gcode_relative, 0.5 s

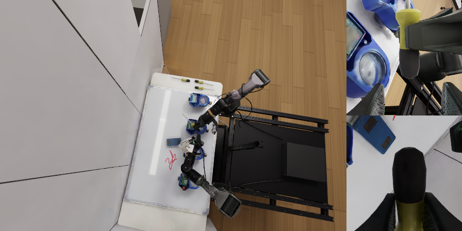R 232 -92 236, 55 55 -62, 19 64 74, 19. L 223 -21 251, -18 -88 -43, -51 -30 81, 43. Camera 342 119 1288, 4 -24 -97, -99 -16 0

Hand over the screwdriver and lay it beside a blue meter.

T1 G91 G1 X-0.1 Y0.5 Z0.4 A0.1 B-0.2 C0.1 S0.0
T2 G91 G1 X0.0 Y0.0 Z0.0 A0.0 B0.0 C0.0 S42.2
